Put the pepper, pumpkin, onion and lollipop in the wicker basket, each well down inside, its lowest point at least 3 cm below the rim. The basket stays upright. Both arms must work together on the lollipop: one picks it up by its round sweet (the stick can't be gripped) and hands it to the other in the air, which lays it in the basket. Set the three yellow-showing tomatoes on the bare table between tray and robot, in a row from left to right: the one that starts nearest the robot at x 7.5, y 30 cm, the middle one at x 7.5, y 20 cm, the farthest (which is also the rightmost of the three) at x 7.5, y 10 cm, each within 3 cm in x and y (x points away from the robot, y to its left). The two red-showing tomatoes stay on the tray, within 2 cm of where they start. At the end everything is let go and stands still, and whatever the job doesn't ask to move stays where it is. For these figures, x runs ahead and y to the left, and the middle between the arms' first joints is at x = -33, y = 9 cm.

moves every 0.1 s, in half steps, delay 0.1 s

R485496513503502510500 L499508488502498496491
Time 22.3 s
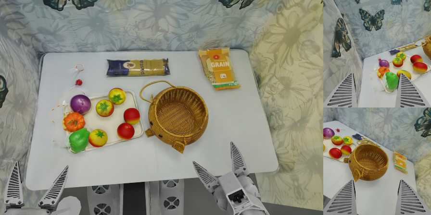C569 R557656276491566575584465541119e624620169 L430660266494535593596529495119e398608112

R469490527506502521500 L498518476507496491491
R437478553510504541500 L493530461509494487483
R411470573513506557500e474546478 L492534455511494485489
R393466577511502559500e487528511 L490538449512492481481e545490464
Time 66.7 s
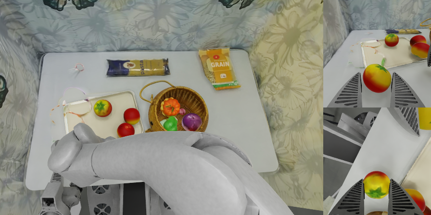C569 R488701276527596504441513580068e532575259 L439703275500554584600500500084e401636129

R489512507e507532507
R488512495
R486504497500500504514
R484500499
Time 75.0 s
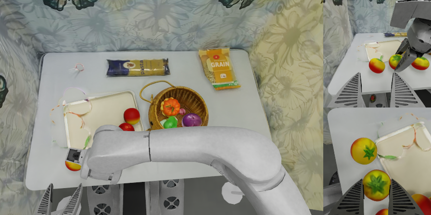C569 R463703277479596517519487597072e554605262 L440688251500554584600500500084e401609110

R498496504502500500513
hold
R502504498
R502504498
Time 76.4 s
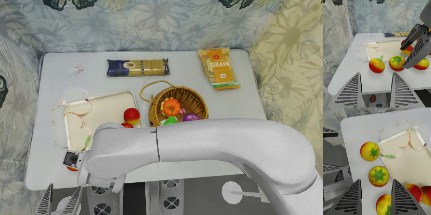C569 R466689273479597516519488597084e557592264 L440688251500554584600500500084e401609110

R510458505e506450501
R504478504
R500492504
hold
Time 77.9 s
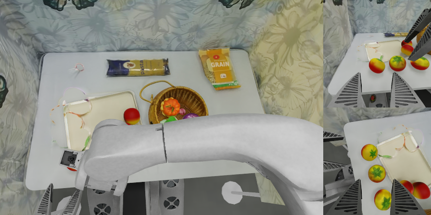C569 R468680273479596517519487597084e559583264 L440688251500554584600500500085e401609110

done
